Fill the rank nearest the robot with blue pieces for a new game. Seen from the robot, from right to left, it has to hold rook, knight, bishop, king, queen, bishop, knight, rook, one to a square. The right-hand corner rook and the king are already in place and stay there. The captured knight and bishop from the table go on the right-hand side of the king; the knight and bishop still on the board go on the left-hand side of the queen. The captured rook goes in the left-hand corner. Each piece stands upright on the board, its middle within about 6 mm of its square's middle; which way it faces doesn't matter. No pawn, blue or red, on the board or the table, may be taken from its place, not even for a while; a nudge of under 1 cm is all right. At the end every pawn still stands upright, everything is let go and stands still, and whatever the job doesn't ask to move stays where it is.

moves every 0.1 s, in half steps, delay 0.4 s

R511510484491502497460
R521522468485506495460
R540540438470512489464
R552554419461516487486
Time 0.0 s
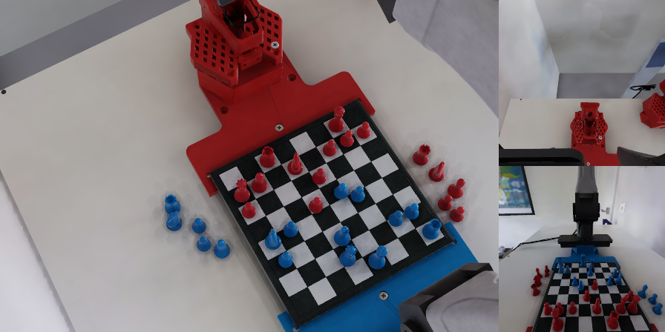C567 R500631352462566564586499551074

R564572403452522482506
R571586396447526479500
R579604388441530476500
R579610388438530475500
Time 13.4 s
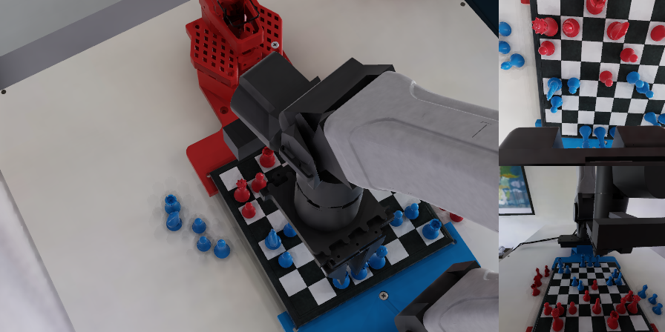C567 R522687299501600497584500554014

R431494543505510505500
R447500534505508507500
R479510510502504502500
R499516494497502496500
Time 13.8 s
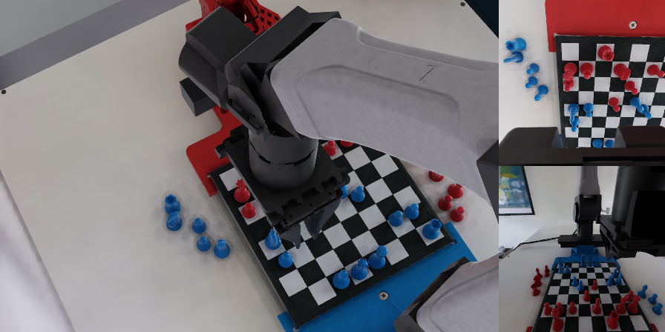C567 R511683307500600499586501550018

R503512491
R504508491
R501502494
hold
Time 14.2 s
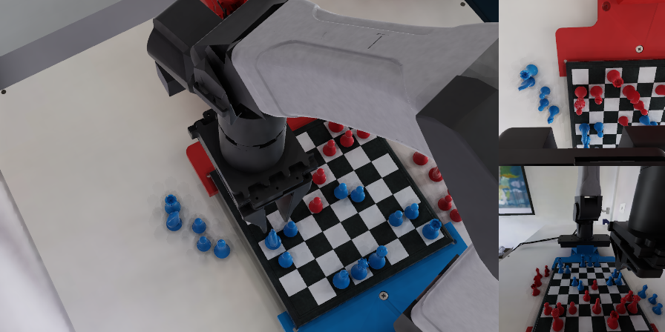C567 R505684311499600500588501547021

hold
hold
hold
hold
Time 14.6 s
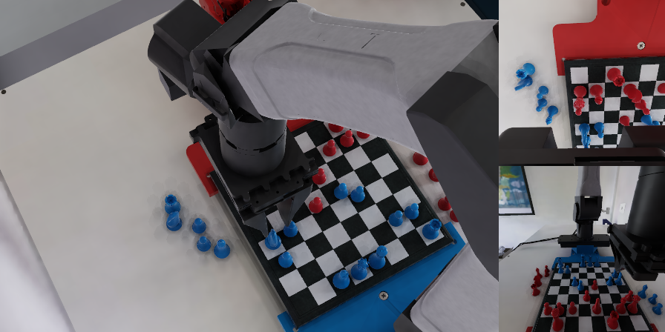C567 R506685310500600499589500546021

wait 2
R502512500
R502522498
R502530498
R502530498
R500524500
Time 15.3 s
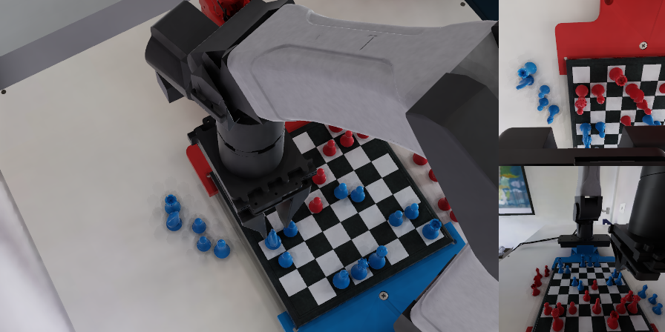C567 R505686310500600499589500547021

R500518500
R500510500
R498504502
hold
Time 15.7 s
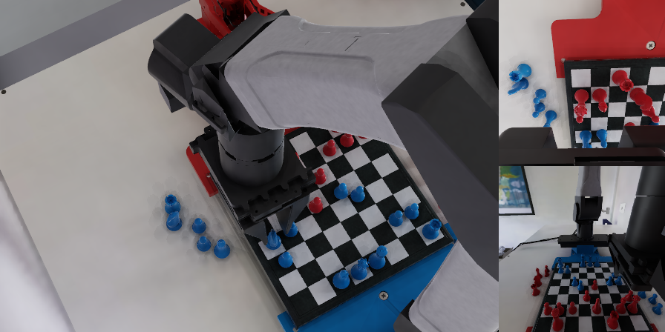C567 R506690309500600499588500547021

hold
hold
hold
hold
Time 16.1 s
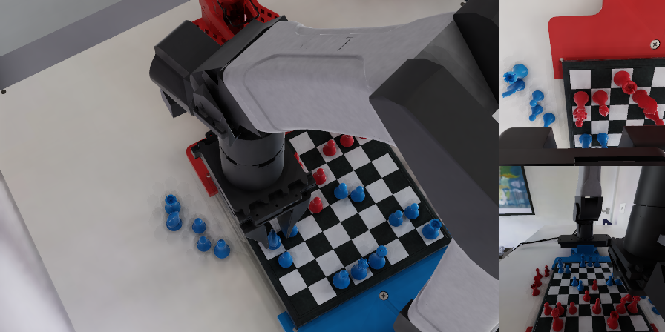C567 R506692309501600498588500547021

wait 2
R500500500500500502480
R500500500500500502480
R502500500500500500494
R502500500500500500495
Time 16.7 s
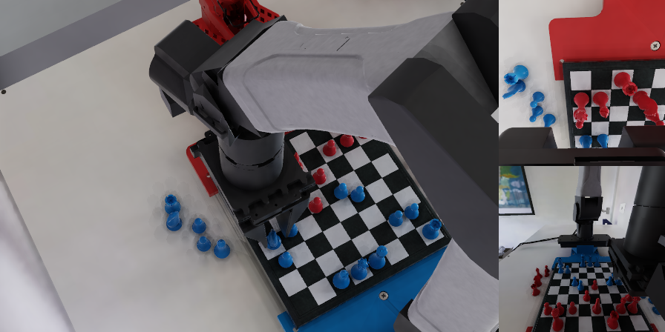C567 R506692309500600498588500547021

R492480510505500505495
R481460520510500510495
R485438517510500508495
R486422515510498508495
R504442497507494507495
R521472480505490505495
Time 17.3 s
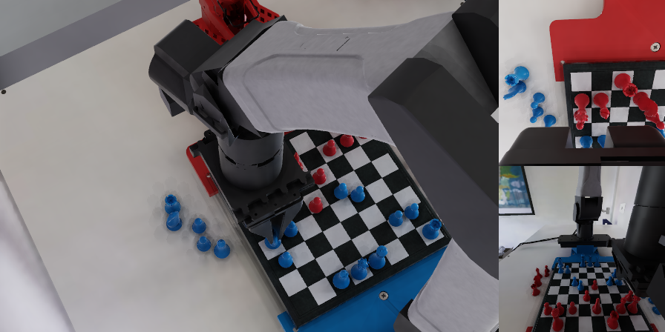C567 R505692310500600499588500547005

R541488458502486502495
R556496441500484500495
R548508449503484504495
R536518461505484507495
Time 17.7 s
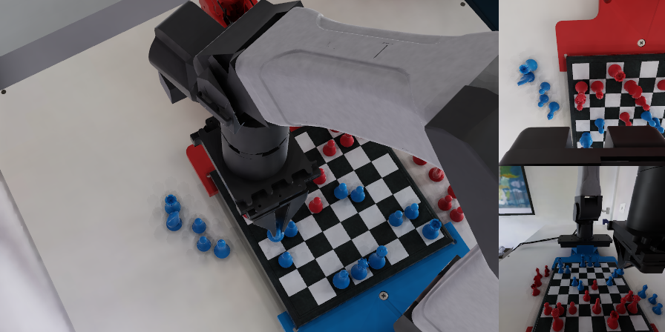C567 R506684309498600500588501547005

R526534473502488502495
R520540478497490496495
R510530488497496496495
R505520493
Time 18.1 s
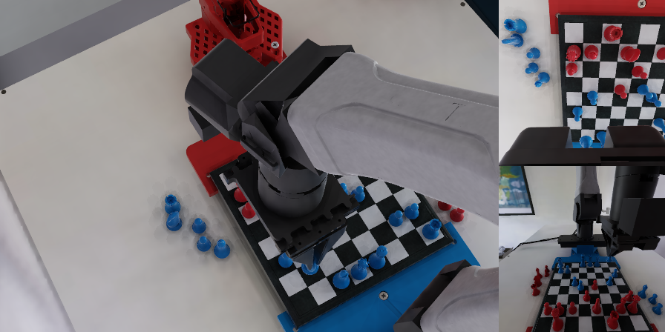C567 R515685300499600500586501552005

R500508498
hold
hold
hold
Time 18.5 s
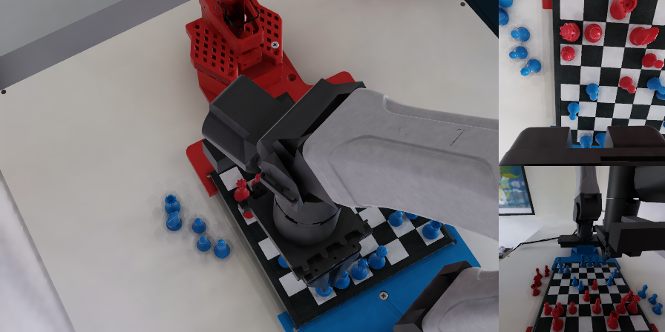C567 R518691297500600499584501554005

R502502498500500498514
R502502498500500498512
R489484508503500504511
R479466520510500510500
R477456520510502510500
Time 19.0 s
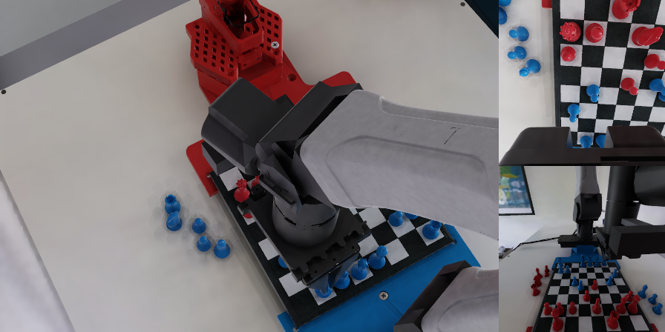C567 R518691296500600499584501554006

R474450523510502510500
R459466532505504507500
R446484538503508504500
R422490551503514504500
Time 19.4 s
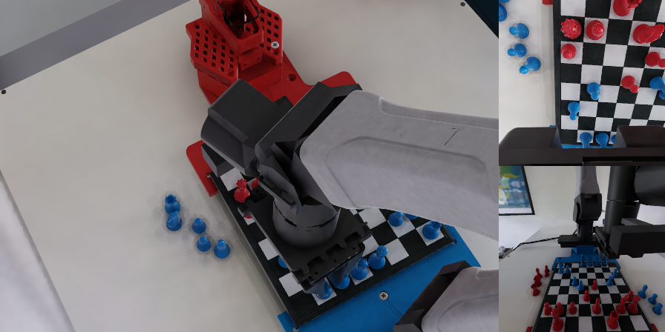C567 R518690296500600499584501555016

R404490562503520504500
R387484571503524506500
R383484574503526504500
R383486572503528504508
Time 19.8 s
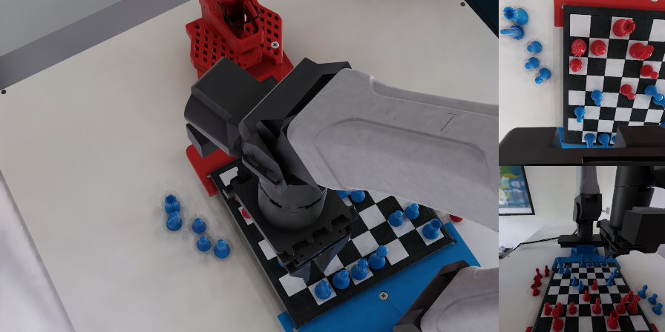C567 R513687300499600499584501554016

R385486570503528504508
R397490561503526504500
R410492555503524504500
R432502541503518504500
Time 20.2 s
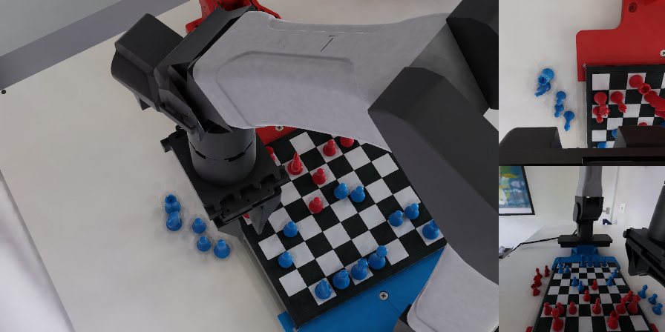C567 R497687310499600500589501546018

R447512534503514506500
R479522510500508500500
R500526498497506496500
R505516495497504496500
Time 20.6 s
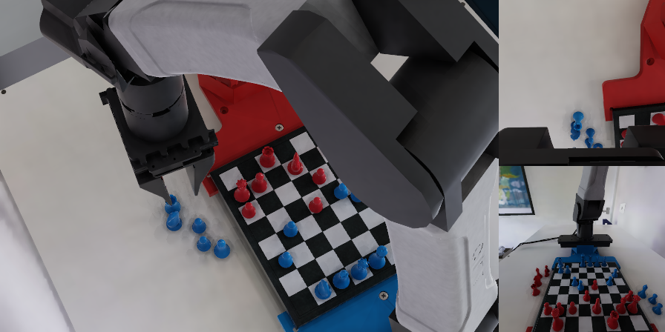C567 R481687320499600500593501536024

R507512495497504496500
R504508497
R502506498
R502506498
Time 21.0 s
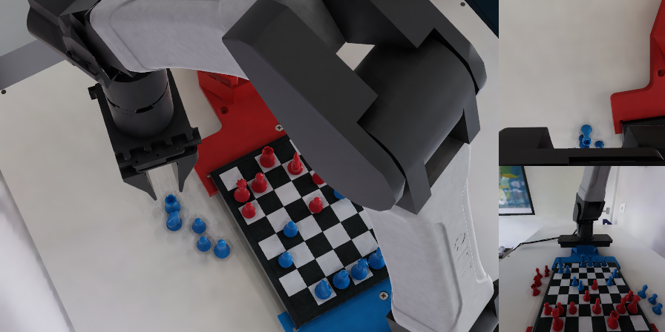C567 R478690321499600500595501532024

R502506498
R500506500
R500504500
hold
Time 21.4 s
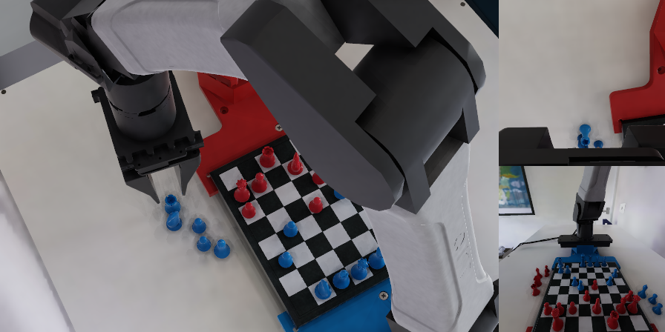C567 R479691321500600500595501532024

hold
hold
R498506502
R498514500
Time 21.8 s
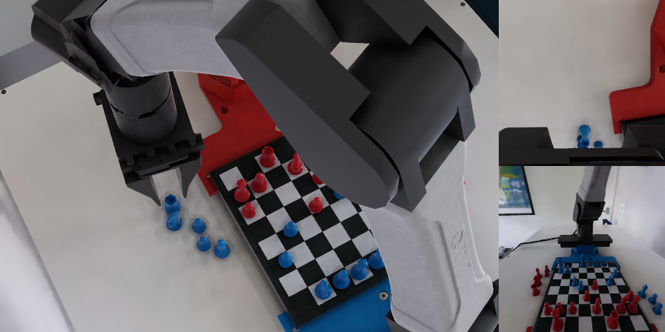C567 R479691320500600499595500531024

R500522500
R505526495
R505522495
R503516495
R502508498
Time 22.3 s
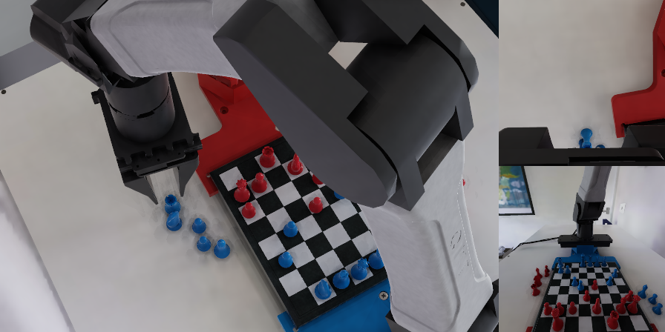C567 R478693321499600500595501531024

R502504498
R504502497
hold
hold
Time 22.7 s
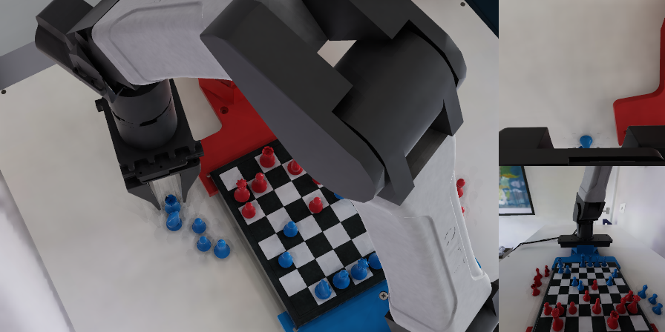C567 R479696321500600499595500531024

hold
hold
R500500500500498500483
R500500500500500500483
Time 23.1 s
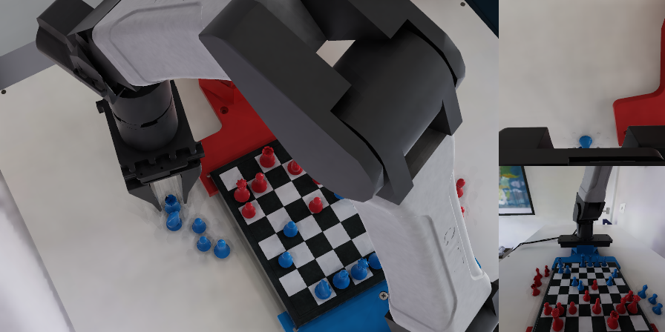C567 R479696321500600499595500531024

R500500500500500500495
hold
R489472518505498505500
R479442538510498512500
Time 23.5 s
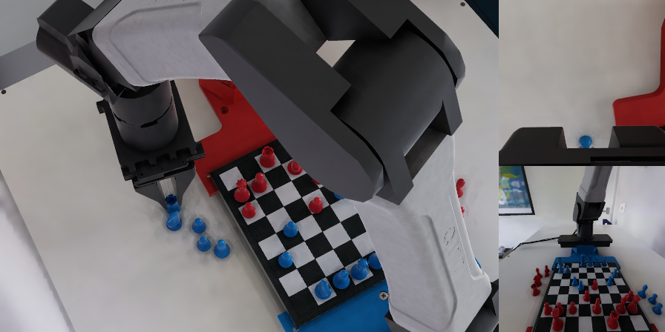C567 R479696321500600499595500531010

R480414538510498512500
R482392534510498512500
R507408505508492511500
R529436479505486507500
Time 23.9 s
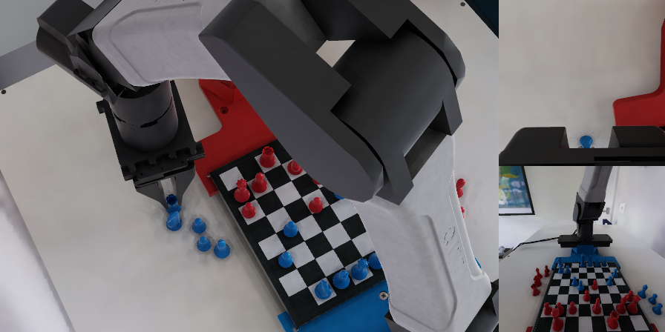C567 R479696321501600499595500531009

R557466455505480505500
R577484443505476505500
R586488434505470505500
R586484434508466509500
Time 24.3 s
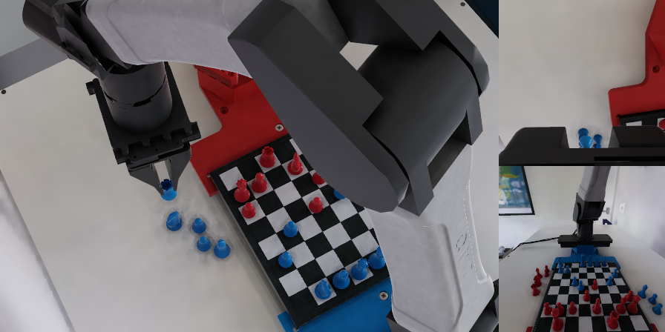C567 R479686321499600500594501533009

R591486429505464505500
R595488428503464504500
R575498444505470505500
R557508457505474507500
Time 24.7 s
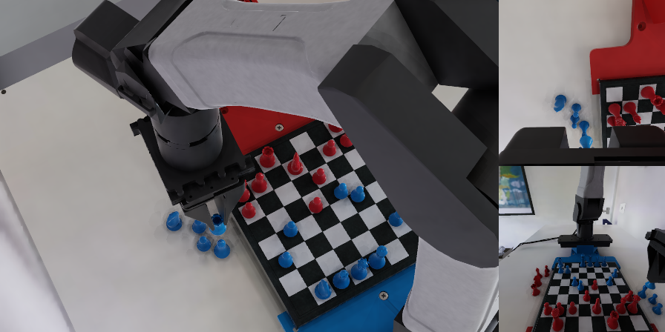C567 R493685309500600499590500543009

R538522473503480504500
R525534483500486498500
R511526492500494498500
R506518497500500498500
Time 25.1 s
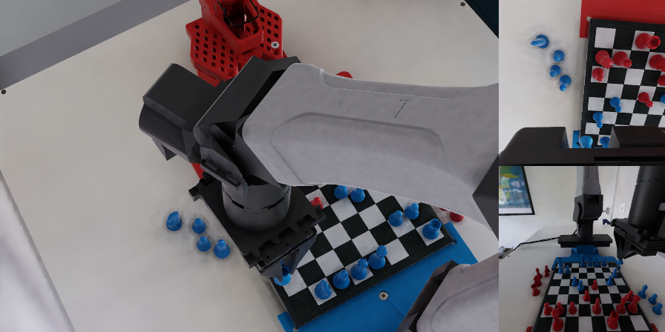C567 R509686297500600499582501557009

R500506502
hold
hold
hold
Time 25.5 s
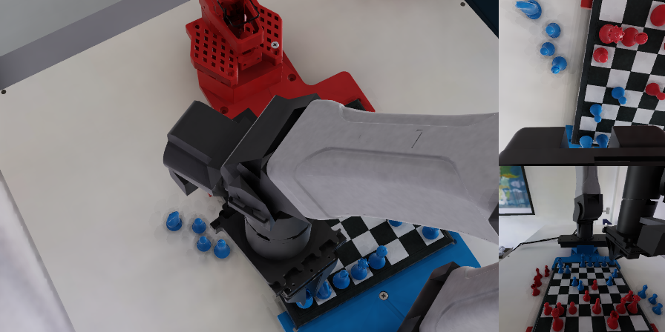C567 R513691294501600499579500562009

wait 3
R498498502500500502511
R498500502500500502511
R486482511505500507509
R475464517508500513500
R466444524505500507500
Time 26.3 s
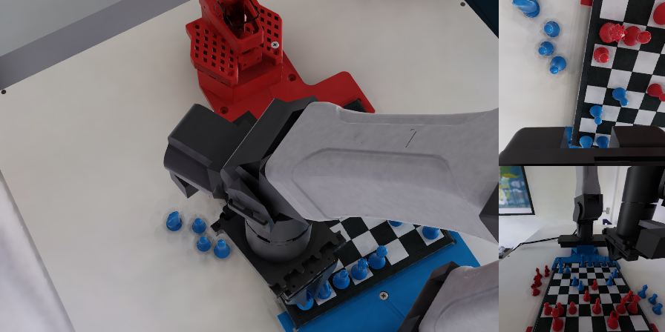C567 R513692294501600498579500562010

R457432530502500502500
R425448558503500506500
R404470578503500506500
R404488578503498504511
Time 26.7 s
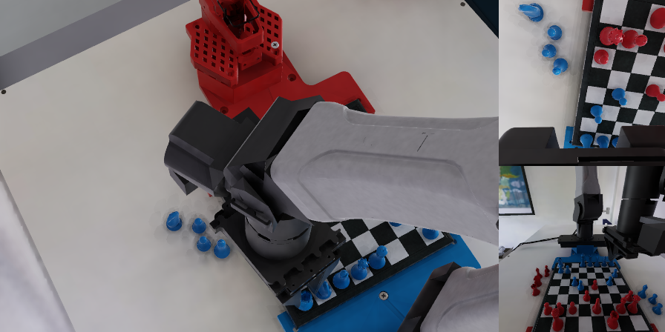C567 R512689294500600499579501562018

R410494575503498504511
R433510557503498504505
R451524543
R484534513498500498500
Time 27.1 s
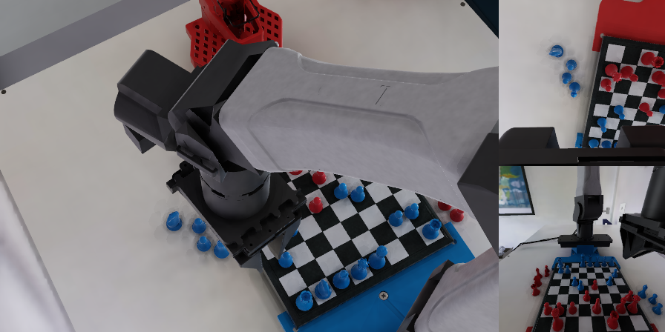C567 R501682302499600500579501562021

R504536491495500493500
R508524488495502495500
R512518488495502493500
R505512495
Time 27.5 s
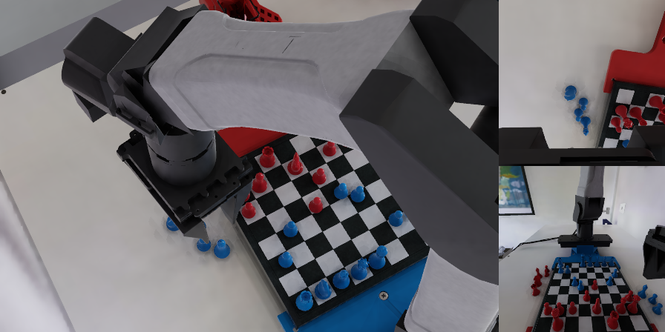C567 R491685309498600501578501562029

R502508498
R502508498
R502508498
R500506498
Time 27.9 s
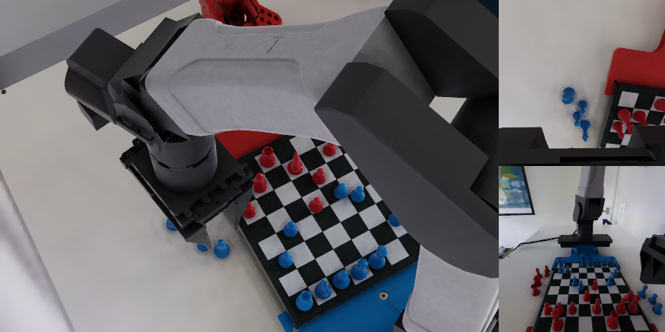C567 R492688309499600500578501562029

hold
hold
hold
hold
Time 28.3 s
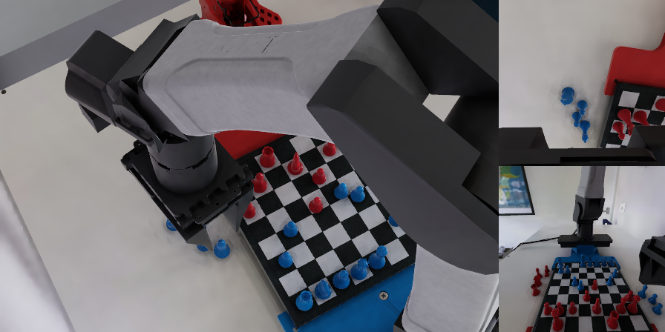C567 R492689308500600499579500562029

R498510500
R498520500
R502526498
R509530492
R509526492
